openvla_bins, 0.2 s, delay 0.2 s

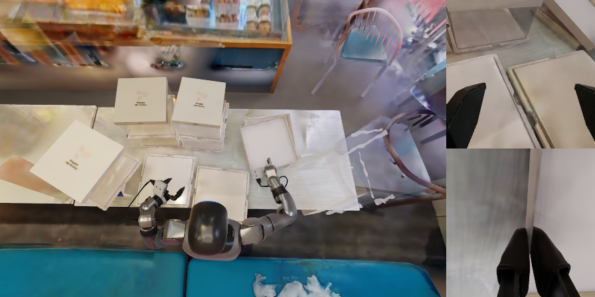R 240 114 1135, 12 7 99, -27 -96 10, 2. L -210 160 957, 56 -51 65, 82 42 -38, 75. Camera 1150, 1 -35 -94

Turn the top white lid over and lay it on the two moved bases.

129 124 119 132 125 125 0 136 126 130 128 134 129 234
